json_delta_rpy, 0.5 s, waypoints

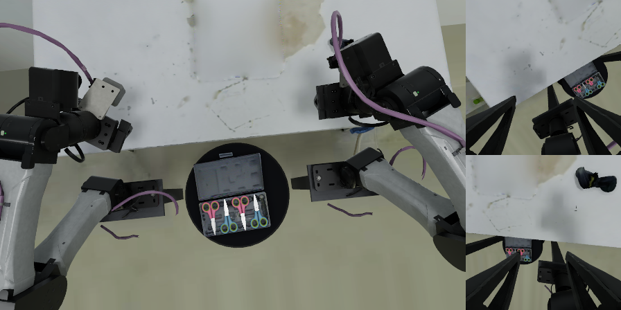R 169 -235 202, 28 11 -95, 7 -99 -9, 67. L 169 261 204, 29 -13 -95, -53 -85 -4, 83. Camera -3 -6 851, 11 1 -99, -10 -100 -2

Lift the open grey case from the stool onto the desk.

{"right": {"position": {"x": -107.7, "y": 122.0, "z": -105.5}, "rotation": {"roll": 7.3, "pitch": 8.8, "yaw": 0.3}, "grip": 0.73}, "left": {"position": {"x": -94.4, "y": -105.0, "z": -115.0}, "rotation": {"roll": 6.0, "pitch": 2.0, "yaw": -32.8}}}
